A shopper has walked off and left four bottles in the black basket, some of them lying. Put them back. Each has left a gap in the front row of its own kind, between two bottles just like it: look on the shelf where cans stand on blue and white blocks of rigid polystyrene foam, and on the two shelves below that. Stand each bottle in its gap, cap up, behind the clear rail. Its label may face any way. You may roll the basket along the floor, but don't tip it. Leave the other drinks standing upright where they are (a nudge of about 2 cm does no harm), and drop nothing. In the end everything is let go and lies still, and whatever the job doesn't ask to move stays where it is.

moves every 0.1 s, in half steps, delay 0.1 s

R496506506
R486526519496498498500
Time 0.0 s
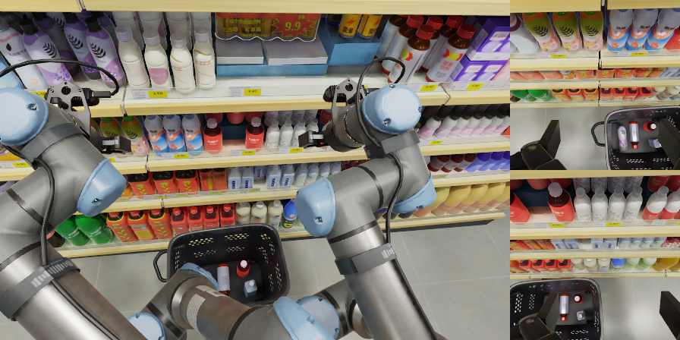C556 R557645372494587549599501511087 L427645359494587549599500511087

R471554538491496493500
R455588556483494489500
R442620567479494486500
R432654573475492484500
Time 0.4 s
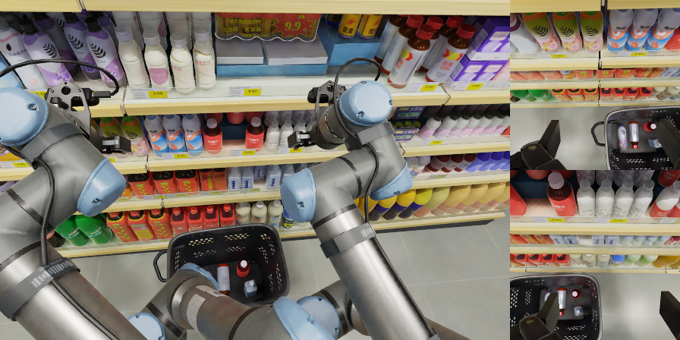C556 R551655379496590542599498514087 L427645359494587549599500511087

R424682568472490480500
R421708558468488477500
R424730540466488473500
R432750516466486471500
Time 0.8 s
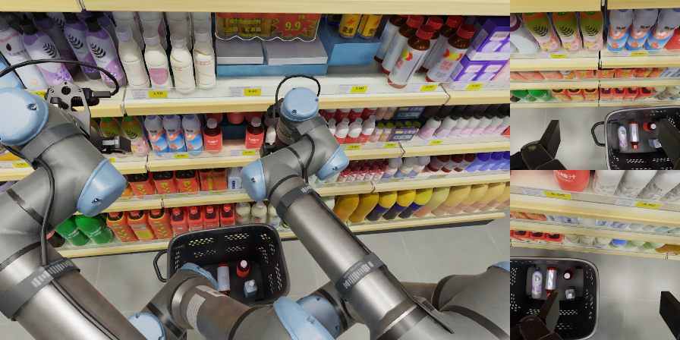C556 R538689391506597525597488521087 L427645359494587549599500511087

R445760491467484467500
R461764467467484467500
R481758442467484465500
R503748422467484465500
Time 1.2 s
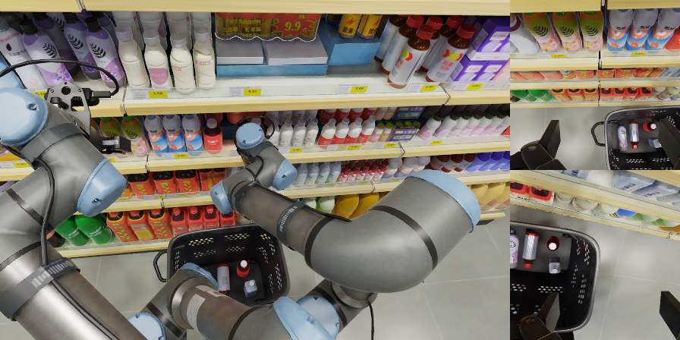C556 R529735389524597506591476534087 L427645359494587549599500511087

R526728404469482463500
R545706393471482463500
R562680387473482464500
R573652390475484466500
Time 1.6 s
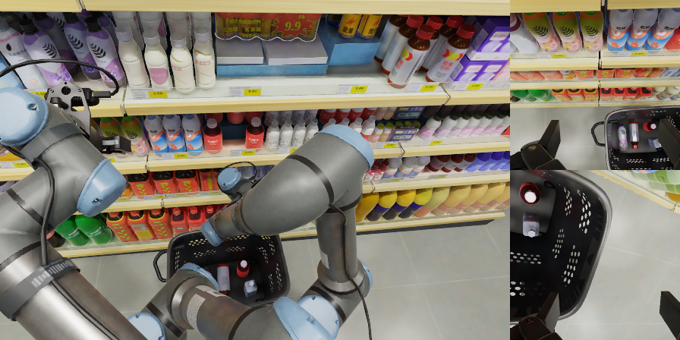C556 R534775372545589492579464549087 L427645359494587549599500511087

R581624394479484468500
R582598405482486472500
R577574416486488475500
R568552433488490479500
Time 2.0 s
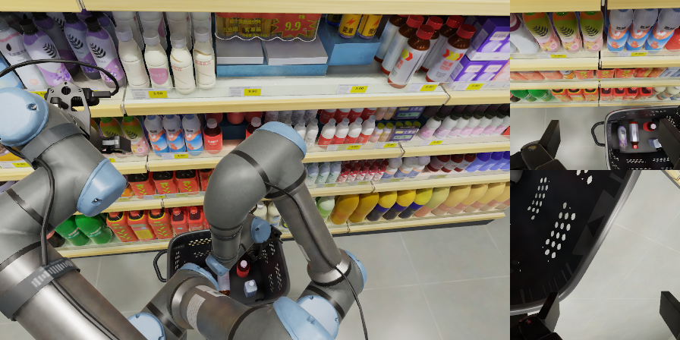C556 R548797353562577486567458561087 L427645359494587549599500511087

R552534452491492485500
R532520473495496492500
R513510489
R502502498
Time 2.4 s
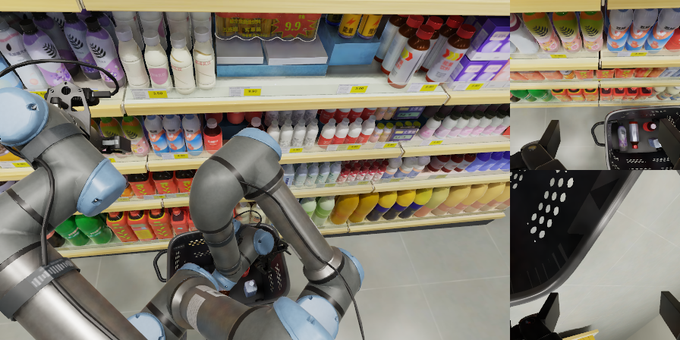C556 R556803345569571485560455566087 L427645359494587549599500511087

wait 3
R494510501498498500500
R475538506492496503500
R449580512484492505500
R429624514475490508500
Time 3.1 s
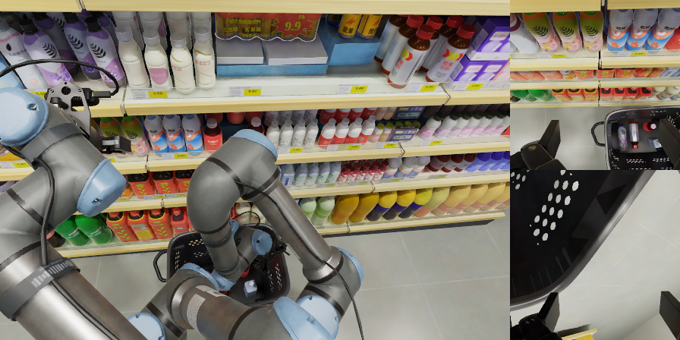C556 R554807345569571484560458568087 L427645359494587549599500511087

R419658511471488510500
R420684501467488513500
R426700492465486515500
R439704481465486515500
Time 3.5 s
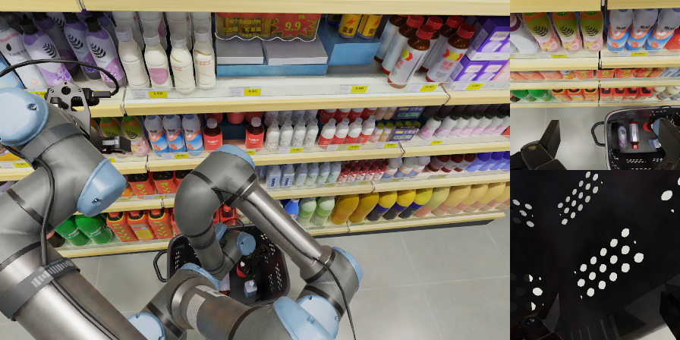C556 R539836347566572476557475579087 L427645359494587549599500511087

R456694472469486513500
R471668467473488512500
R484632471479492510500
R494584479485494507500
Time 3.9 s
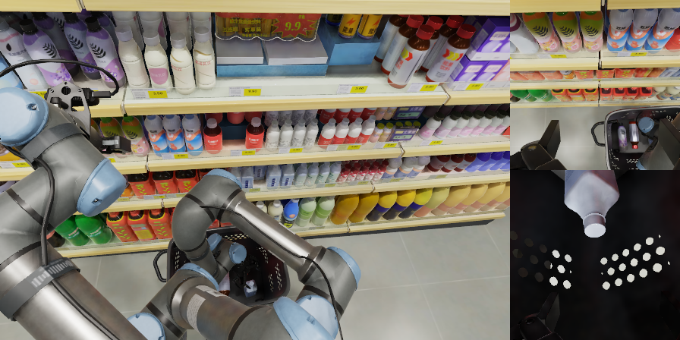C556 R531869343562572468551495586087 L427645359494587549599500511087

R501538488494498503500
R502510496
hold
hold
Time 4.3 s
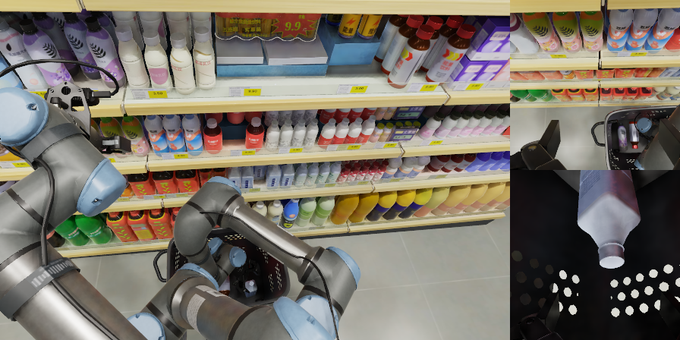C556 R531876341561572465550500587087 L427645359494587549599500511087

hold
hold
R498504500504512504460
R494508501509522509460
R494512503513530513460
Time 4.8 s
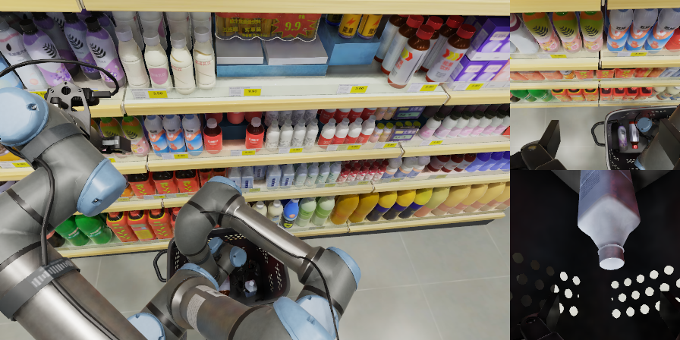C556 R531877341558573464553500585079 L427645359494587549599500511087

R491510507515530515473
R491510507515532515489
R489508507515532515500
R489510507513530513500
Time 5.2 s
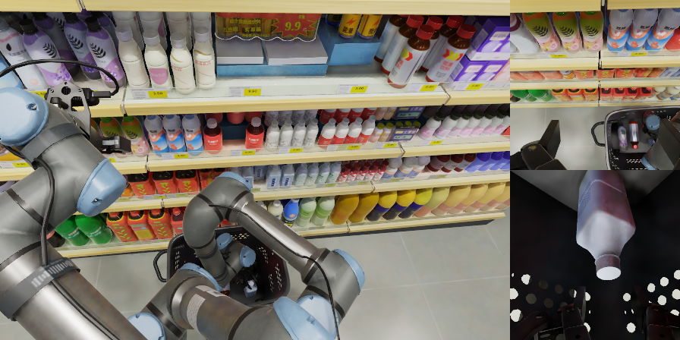C556 R529879342544581461568498573043 L427645359494587549599500511087

R492510505513530513500
R492510505513530513500
R494510503513532515500
R498518502509520509500
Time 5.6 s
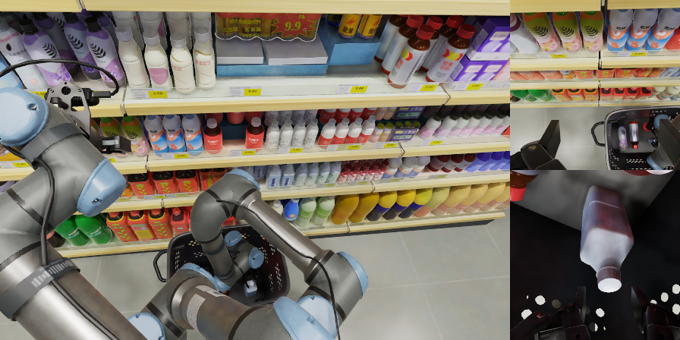C556 R527881343529587461581499559043 L427645359494587549599500511087

R502528498504508504500
R502524496
R500520498
R500516496
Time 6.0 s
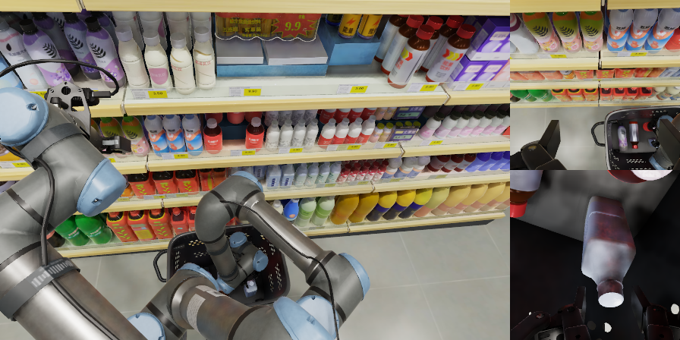C556 R527884343524589462584500554043 L427645359494587549599500511087

R500514498500500500460
R500506498500500500460
R500500500500500500460
R500500500500500500474
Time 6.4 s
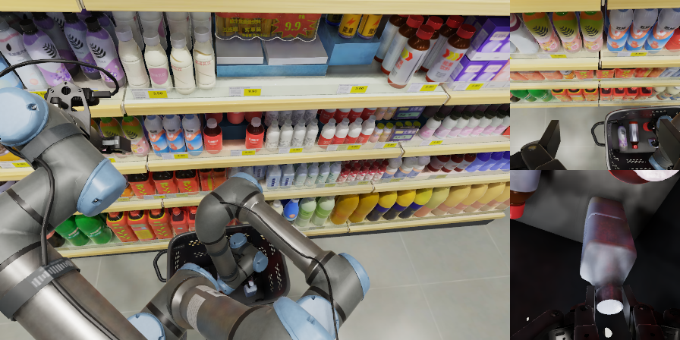C556 R527886343524589462584500554025 L427645359494587549599500511087

R500500500500500500476
R500500500500500500476
R500500500500500500476
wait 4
R500456498496516500490
R498410496494532499490
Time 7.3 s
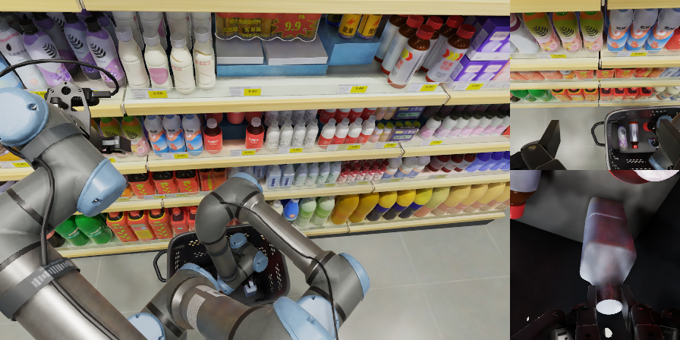C556 R528886343524589462585500553023 L427645359494587549599500511087

R494384496490544501490
R488394499492544503490
R484410499492546503490
R482416500494546503490
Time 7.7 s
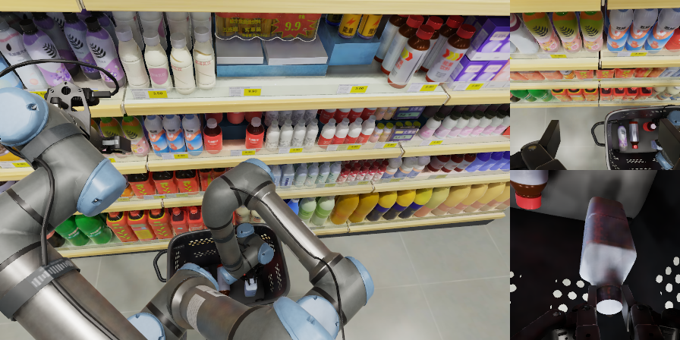C556 R527868342513587452595503530023 L427645359494587549599500511087

R478426502492546503490
R476428504492544505490
R473432506492544505490
R473432506492544505490
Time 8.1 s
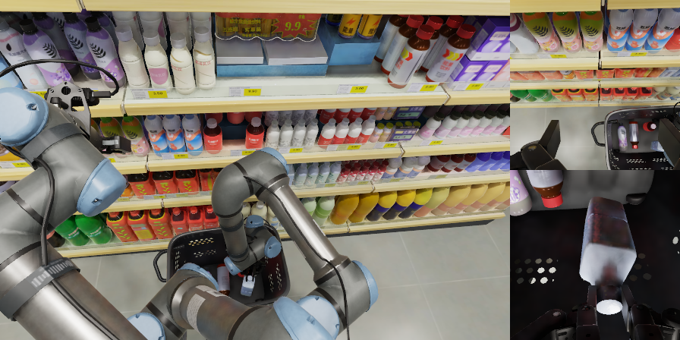C556 R523855342496584446600506502023 L427645359494587549599500511087

R471434510492544505490
R469434511492544505490
R469436515492544505490
R469436515492546505490
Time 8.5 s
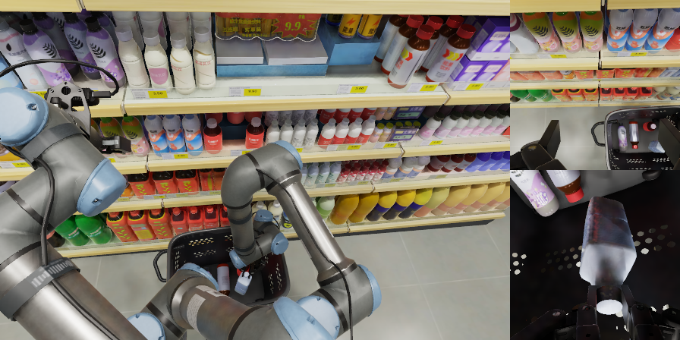C556 R518843343479581445596508475023 L427645359494587549599500511087

R468436519491546507490
R468438523491544507490
R469440530493544507490
R469440532493544507490
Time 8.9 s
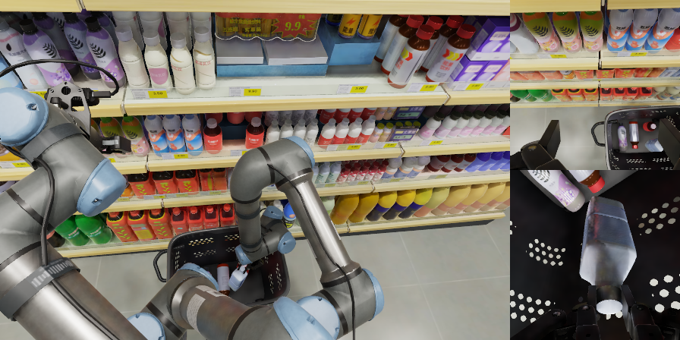C556 R512832346461577449585510448023 L427645359494587549599500511087

R471440536495544510490
R470442542495544512490
R472442544497544514490
R474440544497544514490
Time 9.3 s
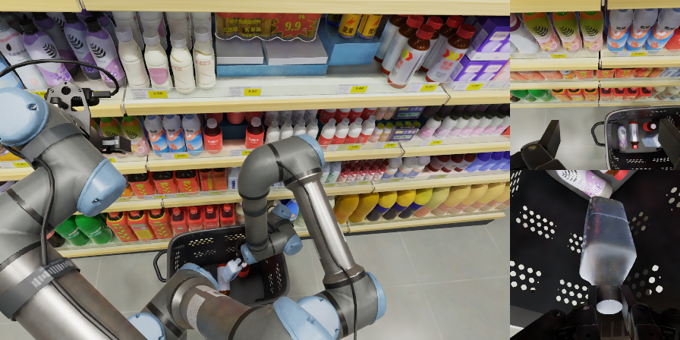C556 R507822352444572460567512427023 L427645359494587549599500511087

R478438544499544514490
R482436545497544514490
R487434541497544516490
R491434537497542516490
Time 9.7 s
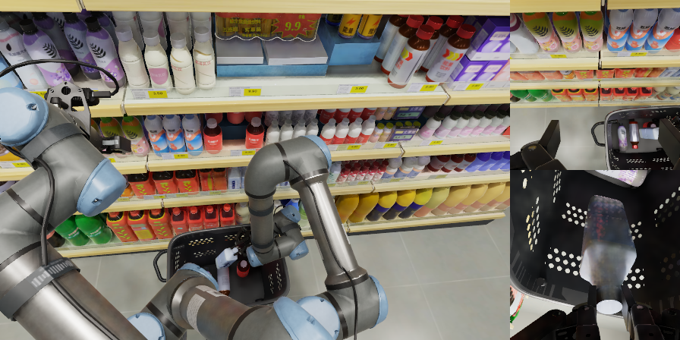C556 R503811361429566477543516411023 L427645359494587549599500511087

R495434532497542516490
R497432530495542514490
R502434524495544514490
R506436523495544512490
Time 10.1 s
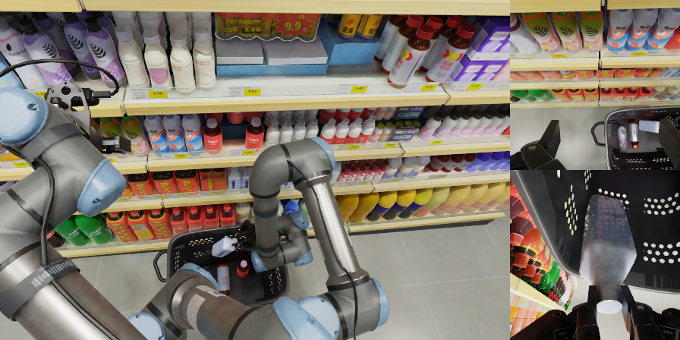C556 R502799367419559496517516403023 L427645359494587549599500511087

R510442525497544514490
R510442527497544514490
R511446533499542516490
R511448535501542516490
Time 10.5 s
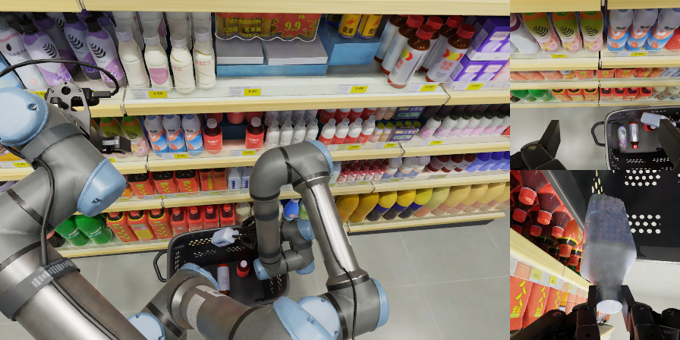C556 R504788371416552518488515402023 L427645359494587549599500511087

R510454543506540519490
R510456545508540519490
R510458549512536523490
R512458549516534525490
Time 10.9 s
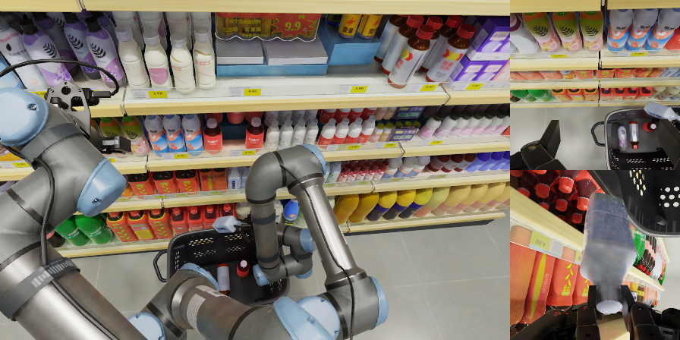C556 R506780379418541540462515409023 L427645359494587549599500511087

R512462549520532528490
R514464547520530526490
R517466542522526528490
R519464538522526530490
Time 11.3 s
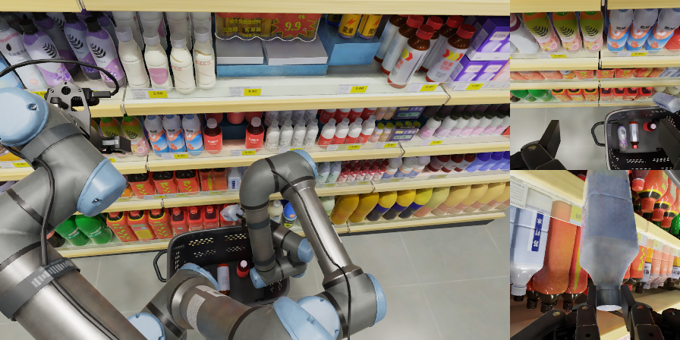C556 R508773388423522560442517420023 L427645359494587549599500511087

R524466530521524532490
R526466526521524532490
R532470521521522534490
R535470517521522534490
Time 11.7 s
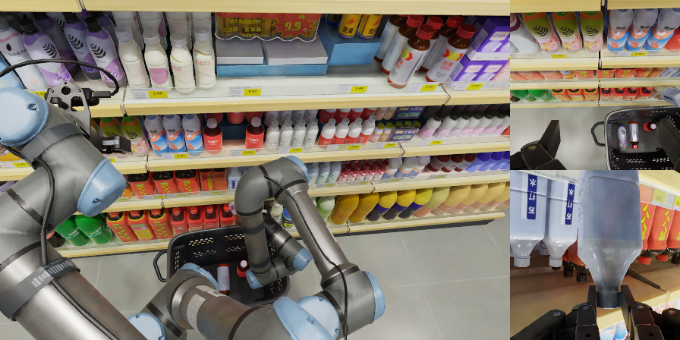C556 R513767394431499573428514432023 L427645359494587549599500511087

R535476513514518529490
R533480509508516521490
R529484508503514516490
R529484508503514516490
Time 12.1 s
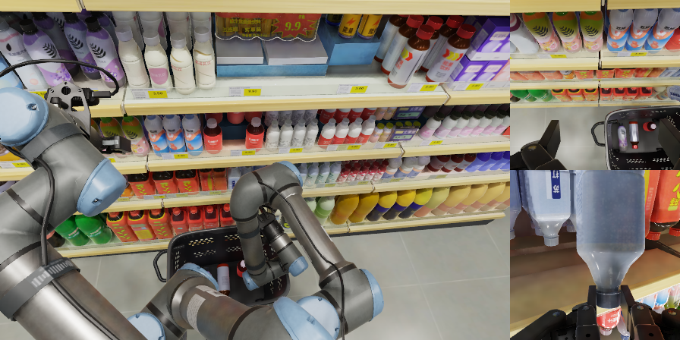C556 R519763396442482579419507442023 L427645359494587549599500511087

R520488506501508512490
R517490509494508503490
R517488515486508495490
R522484524483512493490
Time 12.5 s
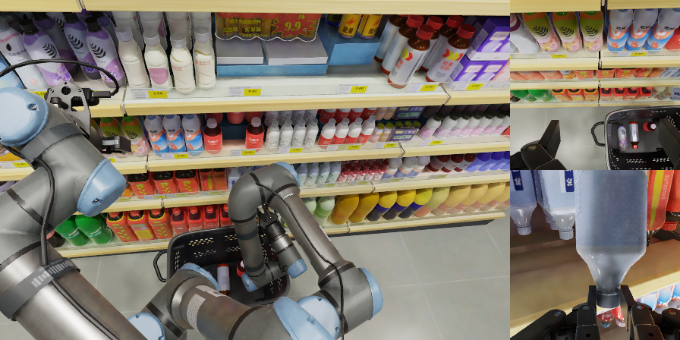C556 R523761397448480583415501447023 L427645359494587549599500511087

R518484524484510495490
R516486525483510493490
R512486527479508488490
R512484529477508486490
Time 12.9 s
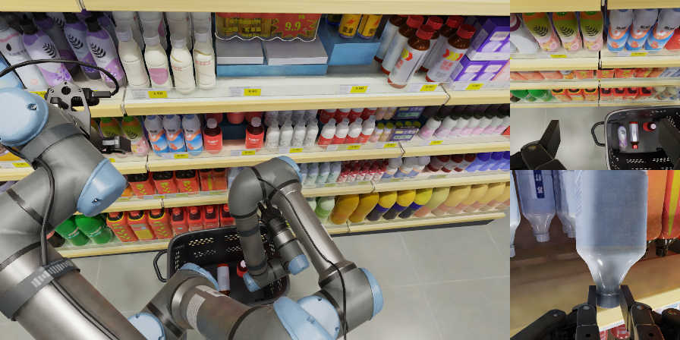C556 R526759402453493588412500453023 L427645359494587549599500511087

R508488523485506491490
R510488521487506491490
R510490521487506491490
R512486523485506491490
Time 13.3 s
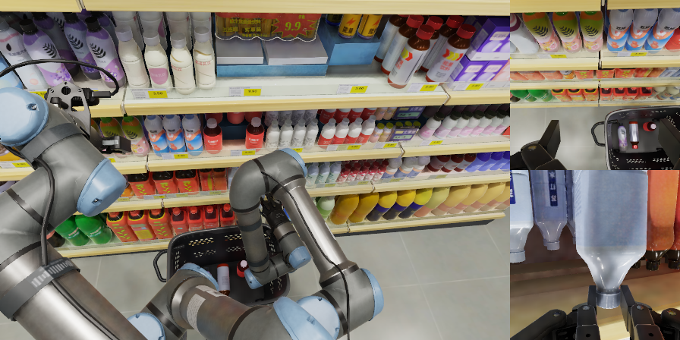C556 R527757406456506590410501456023 L427645359494587549599500511087

R510488521487506493490
R510488519489504493490
R507490513493504493490
R515478531487508489490
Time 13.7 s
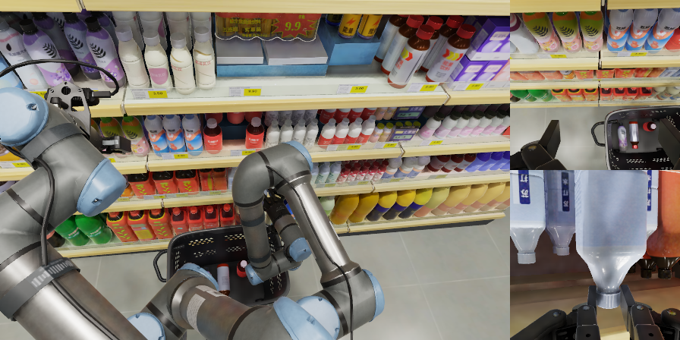C556 R529756409459516590409502459023 L427645359494587549599500511087

R526468550477516484490
R522468544481512486490
R510484519490506495490
hold
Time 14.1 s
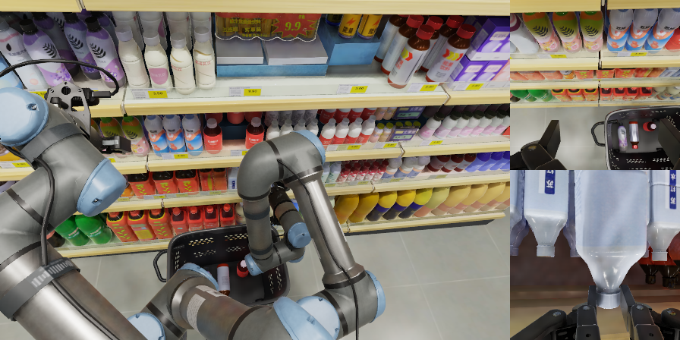C556 R533752416467529590407505465023 L427645359494587549599500511087

hold
R500496500
R500496500
hold
hold
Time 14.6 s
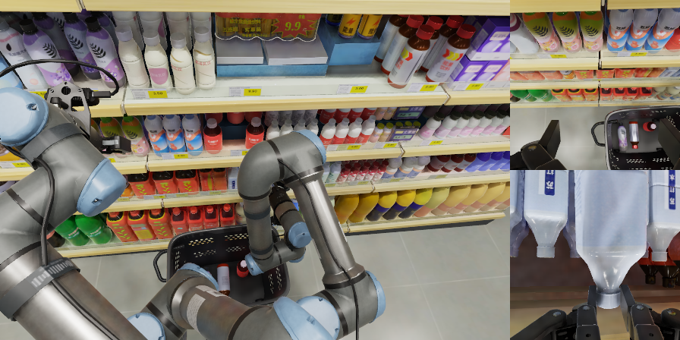C556 R533752416467529590407504465023 L427645359494587549599500511087

hold
R501496508514500505490
R503494516525502510490
R502496522533502515490
R502496520531502517490
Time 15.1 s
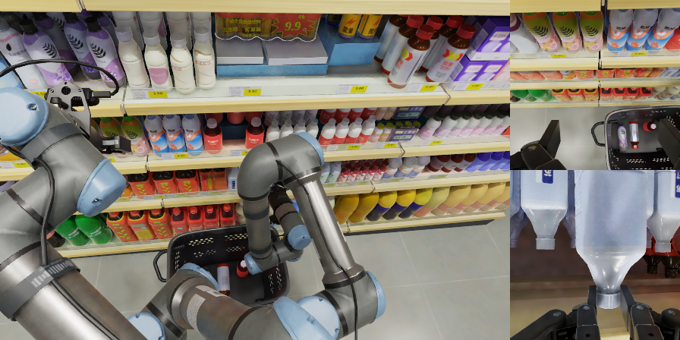C556 R533750418466518592406504465023 L427645359494587549599500511087

R502500524519500510490
R500502528508500505490
R497504532
R495500534
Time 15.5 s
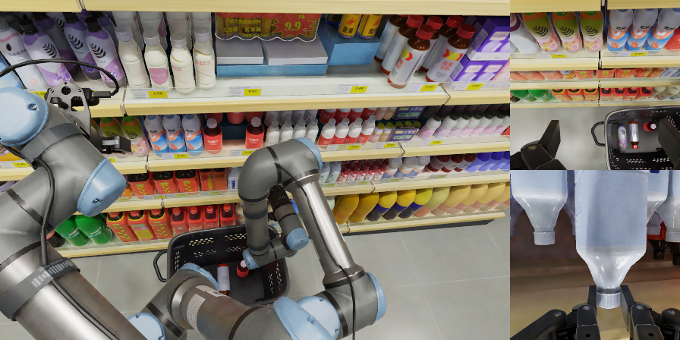C556 R533750422466507594406502466023 L427645359494587549599500511087

R497500534
R497500534
R497498534
R498500528
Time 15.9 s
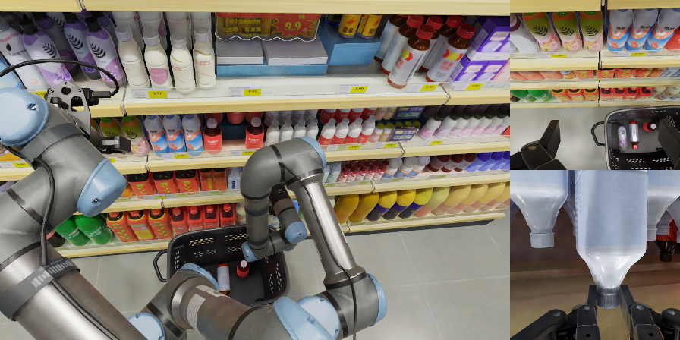C556 R532750428466507594406502466023 L427645359494587549599500511087

R498500528
R498504528
R497502532
R498514524
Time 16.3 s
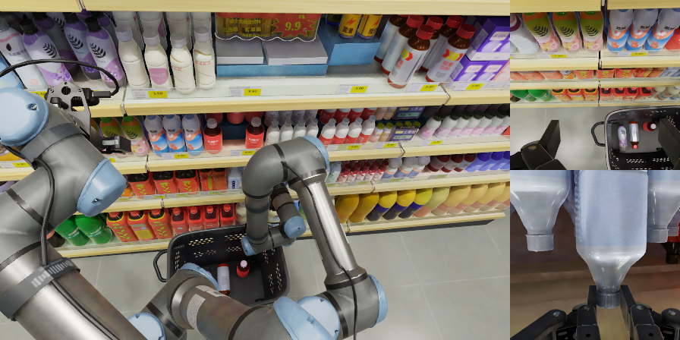C556 R531750433466507594406502466023 L427645359494587549599500511087

R498522518496500500490
R499532514494500499490
R499530512492500499490
R499532506
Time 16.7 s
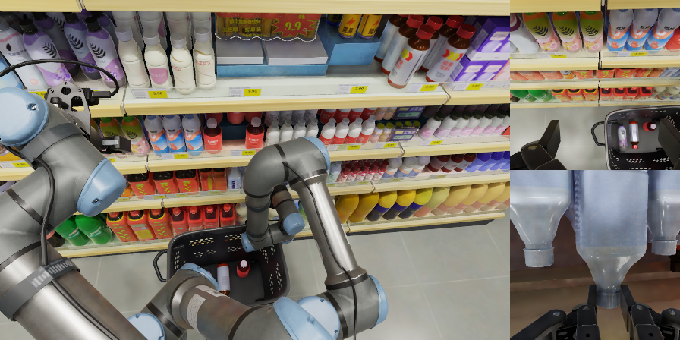C556 R531754437466508594406501466023 L427645359494587549599500511087

R502534502
R502538500
R502536500
R500528498
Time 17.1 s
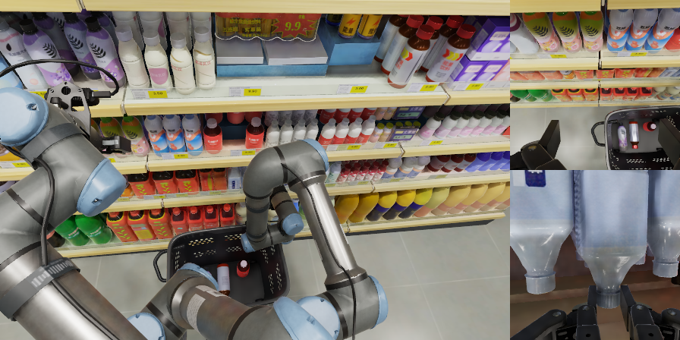C556 R531759437466510594406501466023 L427645359494587549599500511087

R500516498
R500506498
R500504500500500500522
R500502500500500500522
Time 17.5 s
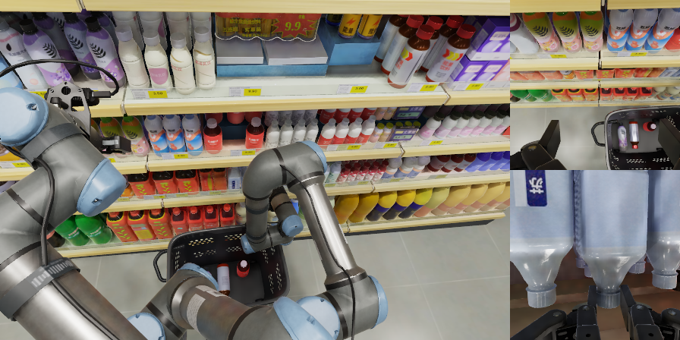C556 R531761437466510594406501466023 L427645359494587549599500511087

R500502500500500500522
R500502500500500500515
R508488481
R513474461
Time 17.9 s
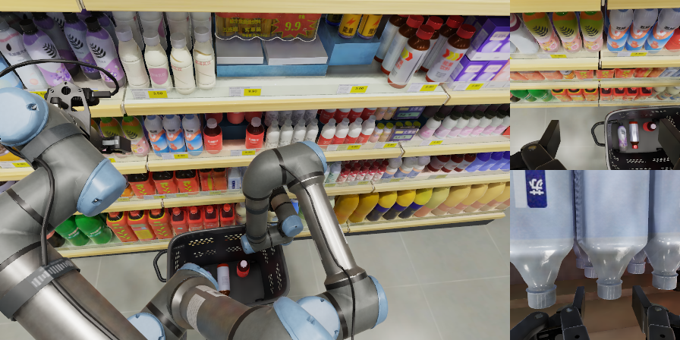C556 R531761437466509594406501466045 L427645359494587549599500511087

R526452428
R531438414
R534428403500500500515
R534428405500500500516
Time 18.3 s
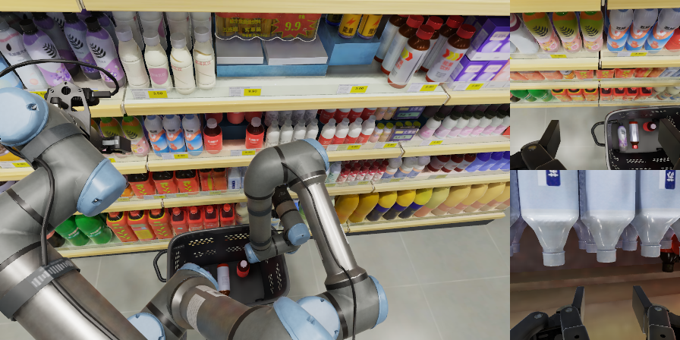C556 R536754424466510594406501466045 L427645359494587549599500511087

R521452440500500500515
R510478475
hold
hold
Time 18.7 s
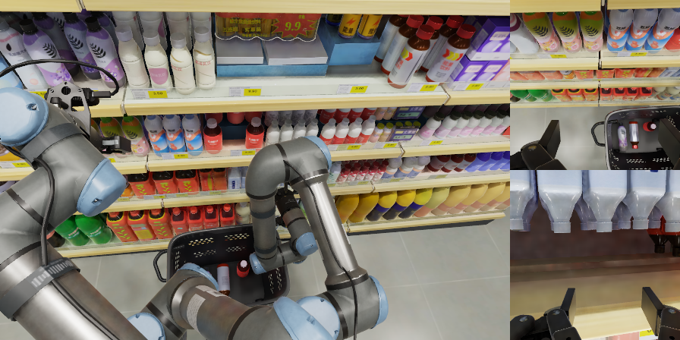C556 R539746414466510593406501466061 L427645359494587549599500511087

hold
R496504502500498498500
R484522501497494490500
R468548501492490481500
R450578498484482471500
R434602492481474462500
R425624484478466456500
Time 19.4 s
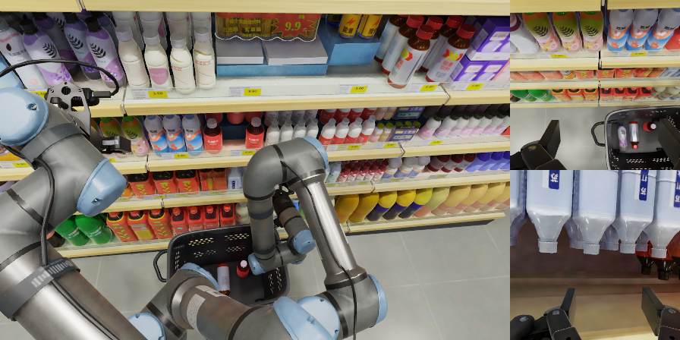C556 R533755415461520590410510458061 L427645359494587549599500511087

R416644471476460450500
R413658455472452447500
R411670436472444447500
R417674419472438449500
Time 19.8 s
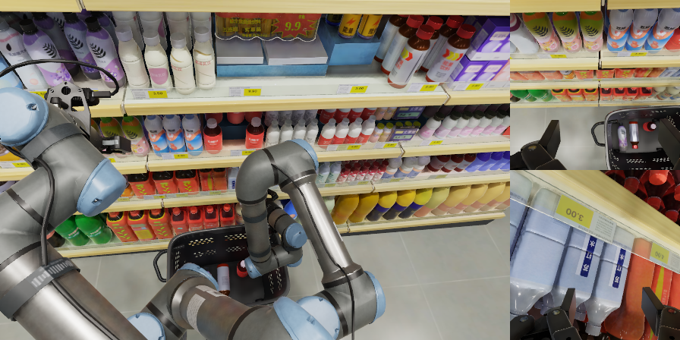C556 R518781409450547573430527434061 L427645359494587549599500511087

R422676399472432451500
R432670382470428455500
R443660367469426461500
R454648356468426469500
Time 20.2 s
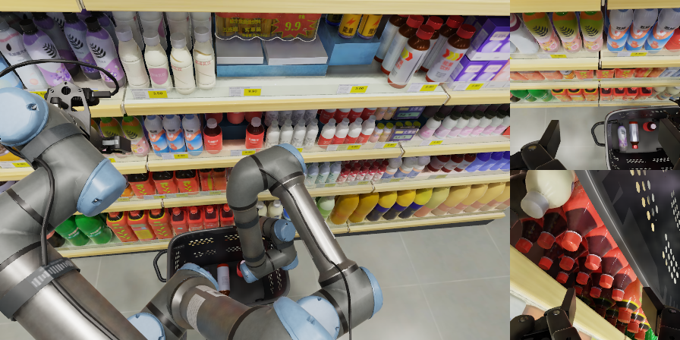C556 R505812391444573538473528408061 L427645359494587549599500511087

R467634347470426475500
R477616346469428481500
R487598348471432488500
R496580357471438492500
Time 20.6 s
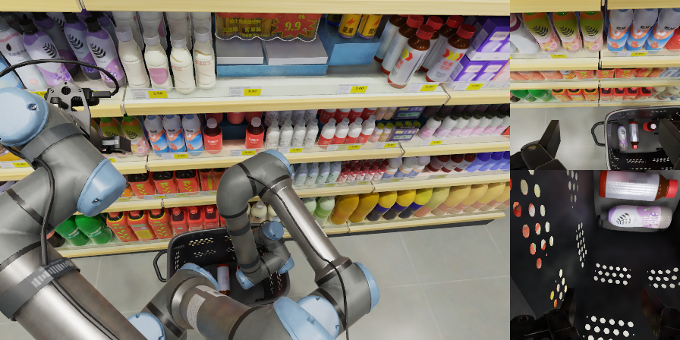C556 R499835364447585498520510403061 L427645359494587549599500511087

R503564366472446496500
R506550380474452500500
R509538396476460502500
R509526418480468502500
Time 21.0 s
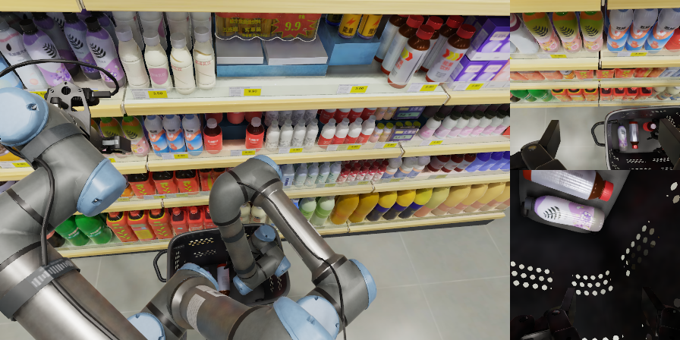C556 R499846341455583467551493414061 L427645359494587549599500511087

R507516438486478501500
R505510462492488501500
R503506482496494502500
R502504494
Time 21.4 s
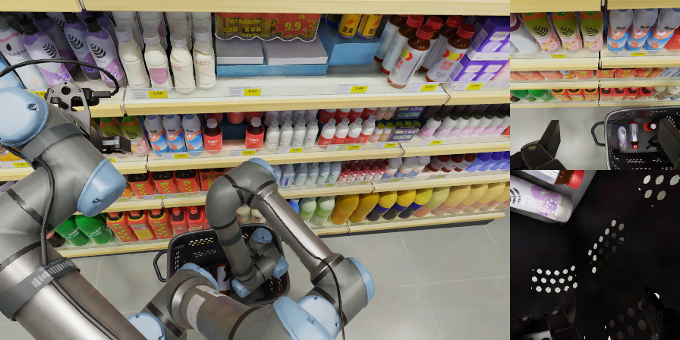C556 R500849331459579455562487422061 L427645359494587549599500511087

hold
hold
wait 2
R500510498500496500500
R496536502504486500500
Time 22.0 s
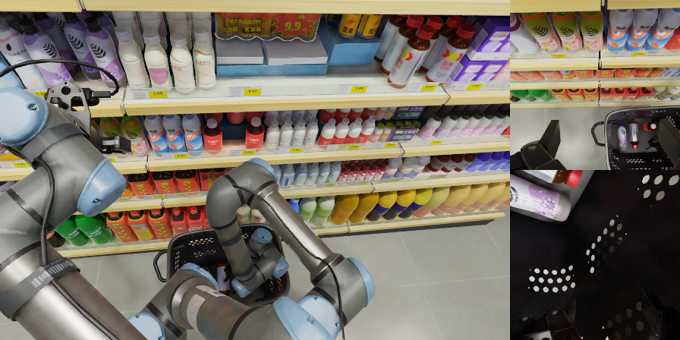C556 R500849331460579454563487423061 L427645359494587549599500511087

R490574505508472501500
R485612509512456503500
R485638507514444505500
R485654507513434507500
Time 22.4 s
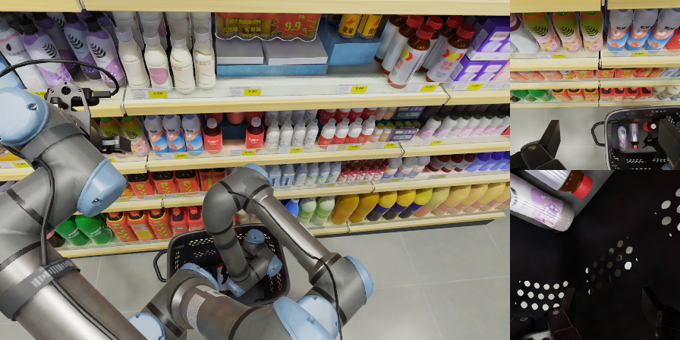C556 R498863332467581451576492436061 L427645359494587549599500511087

R486658503513428507500
R486656503511426509500
R490644497507428509500
R494628498503434508500
